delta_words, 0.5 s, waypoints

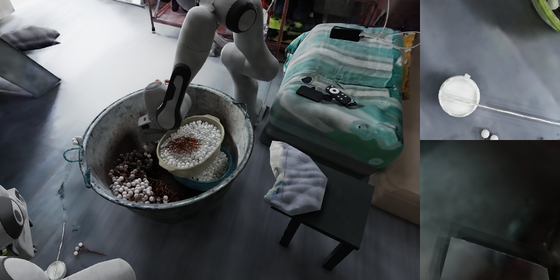R -196 980 795, 6 97 -21, -98 2 -17, 61. L -533 847 333, 4 100 -2, -49 4 87, 77. Camera 1065, 0 77 64, 100 0 0

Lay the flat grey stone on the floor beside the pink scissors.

R left 21 up 196 away 44 tipnear 1 close 7 L right 0 open 1
